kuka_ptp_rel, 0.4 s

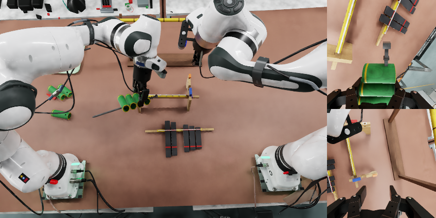R joints 31 -9 16 -123 -8 128 -26, 400 -120 359, 28 7 -96, 94 -20 26, 55. L joints -41 18 -9 -105 -12 89 22, 262 133 232, -54 22 -81, -81 -40 43, 64. Camera -90 16 1039, 36 1 -93, -3 -100 -2

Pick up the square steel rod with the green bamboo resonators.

R: PTP_REL {A1 0.01, A2 0.36, A3 8.85, A4 -6.21, A5 -19.79, A6 18.46, A7 16.23}
L: PTP_REL {A1 3.22, A2 3.81, A3 1.98, A4 7.41, A5 -0.49, A6 -7.36, A7 1.27}
L: GRIP(23.3)
